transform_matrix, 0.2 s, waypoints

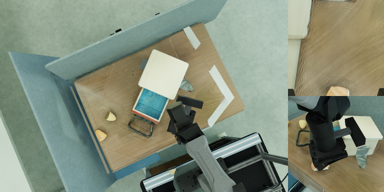R 211 14 29, 26 -11 -96, -63 -77 -8, 29. Camera 260 123 1293, 9 -4 -100, -42 -91 0
matrix: 0.733 -0.628 0.263 0.211 -0.624 -0.774 -0.109 0.014 0.272 -0.085 -0.959 0.029; gripper: 0.029

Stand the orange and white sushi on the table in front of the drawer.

matrix: 0.735 -0.619 0.277 0.214 -0.626 -0.777 -0.073 0.020 0.260 -0.120 -0.958 0.019; gripper: 0.000
